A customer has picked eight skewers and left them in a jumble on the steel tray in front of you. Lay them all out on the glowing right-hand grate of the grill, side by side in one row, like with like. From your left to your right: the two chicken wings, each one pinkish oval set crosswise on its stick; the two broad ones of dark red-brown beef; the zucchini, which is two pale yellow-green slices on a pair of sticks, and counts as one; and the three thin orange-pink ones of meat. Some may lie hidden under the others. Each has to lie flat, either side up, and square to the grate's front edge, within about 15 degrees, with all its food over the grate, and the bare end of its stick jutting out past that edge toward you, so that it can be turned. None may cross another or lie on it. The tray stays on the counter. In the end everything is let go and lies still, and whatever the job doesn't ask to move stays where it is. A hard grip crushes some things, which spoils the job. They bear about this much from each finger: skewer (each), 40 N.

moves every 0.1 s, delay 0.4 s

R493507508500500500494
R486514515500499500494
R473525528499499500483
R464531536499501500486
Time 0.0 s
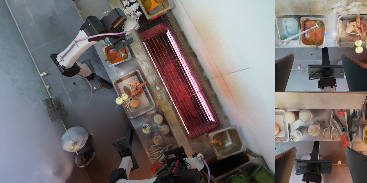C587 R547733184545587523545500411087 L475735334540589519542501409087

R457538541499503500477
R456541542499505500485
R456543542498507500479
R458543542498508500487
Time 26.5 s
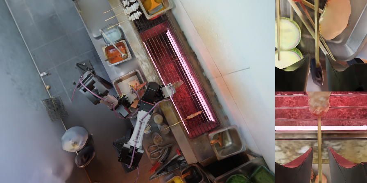C587 R537784268568567532543499410027 L476834244535593509568481429027

R486458489502500501500 L500500501500500500486
R477446482505500502500 L499501501500500500491
R479457459507500504500 L499500502500500500485
R487472443509501506500 L499500502500500500489
R489493425507500509500 L498494501500500500494
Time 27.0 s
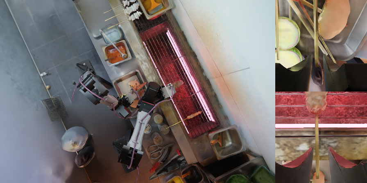C587 R536779265567568529543497410027 L476834244535593509568481429015

R492507418504500512500 L498488501500500500495
R487511419505497516500 L498473500500500500495
R482509422506494518500 L499459496
R476506427510492521500 L502444490497500496495
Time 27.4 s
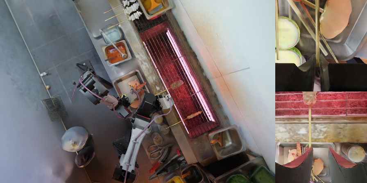C587 R530762248565566537542510410027 L476834244535593508568481429006

R471505432512489523500 L503435486496499495495
R470506445513486523500 L503439486495499494495
R470505457515483521500 L505447486495498494495
R475504477514481516500 L505466490496498495495
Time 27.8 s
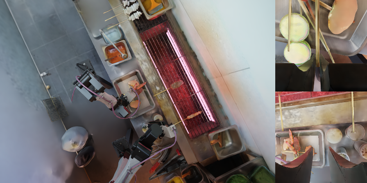C587 R529759217558571541535525409027 L473825246531594512568487428006

R483498491513481509500 L505481493497498496495
R491494503511483502500 L504490496498499497495
R497496507507488500500 L503492497499499497495
R499498507505491500500 L504492497499499497495
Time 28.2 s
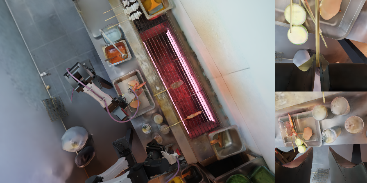C587 R521759194541577549525542413027 L472809243533594510568484428006

R499500505503494502500 L504492497499499497495
R500501504502496502500 L504492497498499497495
R501501503502497503500 L504494498499499497495
R501502502502498502500 L502497499
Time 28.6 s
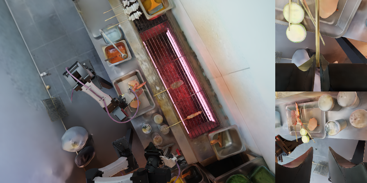C587 R519758194535574558534547419027 L472809243533594509568484429006

hold
hold
hold
hold
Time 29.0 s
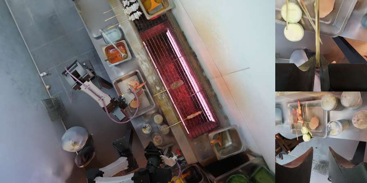C587 R519758194532573560536549421027 L473807242535593508568481429006

hold
L499487502500501500495
L499473503501502499495
L501449503500504497495
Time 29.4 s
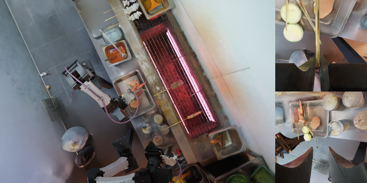C587 R519758195532572561537550422027 L473806242535593509568481430006

L503433503500506495495
R494510508498499501500 L516428512501509494495
R488519516497497500500 L529431520502511493495
R476536529494495501500 L547451534504512494495
R469548536492495502500 L559467544506514495495
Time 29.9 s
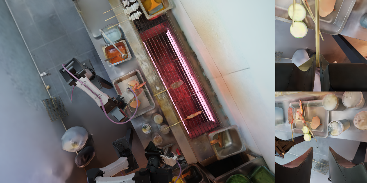C587 R519758195532572561537550422027 L472793245535593511568483428006

R463557539489495503500 L564486549507515497495
R463560538486496503500 L567496545507517499495
R462560537482494500500 L565506543507519501495
R462560536480491496500 L565508542506519501495
